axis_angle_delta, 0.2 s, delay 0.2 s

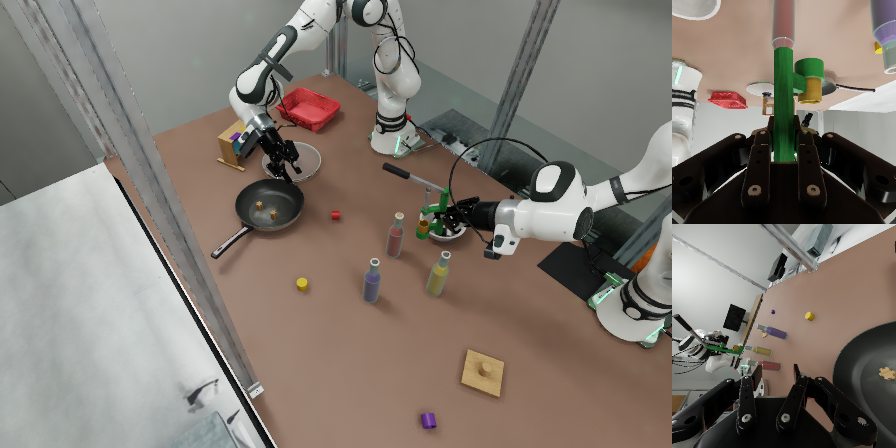R 550 -401 222, -2 89 -45, 42 -40 -81, 56. L 352 42 300, 16 -83 -53, 98 21 -3, 21. Camera 1019 443 1100, -39 -52 -76, -80 61 0

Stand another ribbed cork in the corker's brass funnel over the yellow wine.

right position: 5.2 -6.4 -7.1; rotation: 0.00 -0.78 0.62 41.8; gripper: 5.6
left position: -2.2 7.9 1.8; rotation: -0.41 -0.20 0.89 8.1; gripper: 0.0
